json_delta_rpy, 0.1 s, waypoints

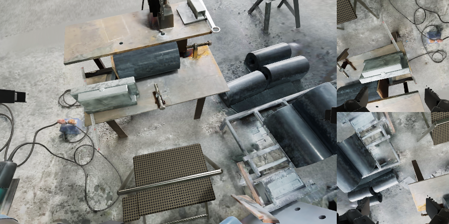R 373 -371 420, 47 -2 -88, 1 100 -1, 87. L 380 356 412, 47 0 -88, 1 100 0, 87. Camera 206 -56 730, 44 9 -89, 9 -99 -5

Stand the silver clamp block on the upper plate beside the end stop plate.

{"left": {"position": {"x": 19.6, "y": -3.2, "z": -18.9}, "rotation": {"roll": 0.7, "pitch": 0.8, "yaw": -6.8}}}
